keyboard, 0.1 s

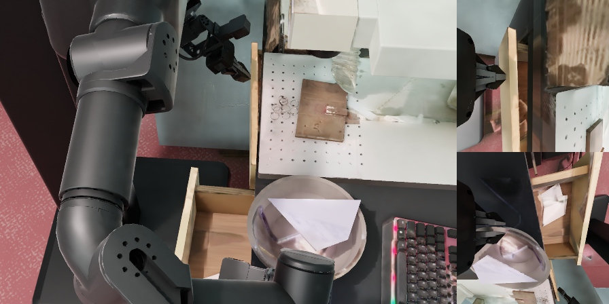R 130 1022 382, 14 90 42, 21 -44 87, 14. L 41 1161 1003, 64 77 -5, -8 0 -100, 0. Camera 1047, 0 84 55, 100 0 0

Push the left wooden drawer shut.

R> a1 r3 s1 z23 L> a8 r3 w1 z14
